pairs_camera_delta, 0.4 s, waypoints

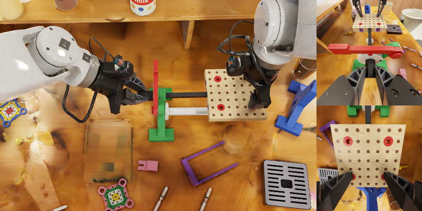R 234 -36 719, 2 42 91, -2 -90 43, 72. L -36 -25 732, 70 29 66, 2 91 -42, 24. Camera 784, 0 -42 -91

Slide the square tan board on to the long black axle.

R: position x=-8 y=+0 z=+0 rotation rx=+0.0 ry=-0.1 rz=+0.2 grip=-40 | L: position x=+0 y=+0 z=+0 rotation rx=+0.0 ry=+0.1 rz=+0.0 grip=-24
